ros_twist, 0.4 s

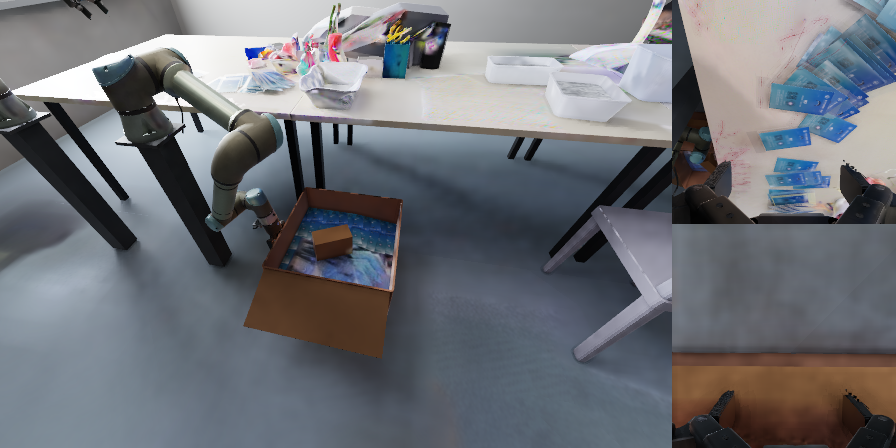R 14 -700 -550, -1 -25 -97, 100 -6 0, 87. L 416 93 274, 3 -57 -82, 100 6 0, 88. Camera -739 -1131 450, 68 15 -72, 20 -98 -2

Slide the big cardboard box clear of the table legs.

right_twist: {linear: {x: -0.001, y: -0.016, z: 0.007}, angular: {x: -0.01, y: 0.00, z: 0.00}}
right_gripper: {position: 0.088}
left_twist: {linear: {x: 0.000, y: 0.000, z: 0.000}, angular: {x: 0.00, y: 0.00, z: 0.00}}
left_gripper: {position: 0.087}
